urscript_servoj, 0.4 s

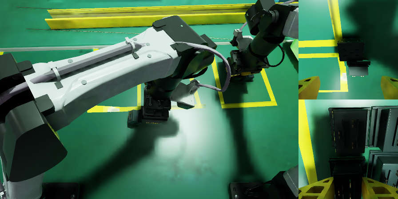R joints 3 113 81 -54 1 0, 377 -287 39, 6 0 -100, 6 -100 1, 28. L joints -55 125 111 -86 -6 35, 240 7 100, 0 20 -98, -100 0 0, 69. Camera 52 13 563, 39 0 -92, 0 -100 0
servoj([0.0567, 1.9781, 1.4060, -0.9434, 0.0143, 0.0072]) # right
rq_move(180) # right
servoj([-0.9516, 2.1851, 1.9438, -1.4958, -0.1096, 0.6130]) # left
rq_move(67) # left

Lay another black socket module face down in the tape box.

servoj([0.0562, 1.9708, 1.4025, -0.9414, 0.0142, 0.0068]) # right
rq_move(255) # right
servoj([-0.9520, 2.1787, 1.9416, -1.4943, -0.1102, 0.6139]) # left
rq_move(65) # left
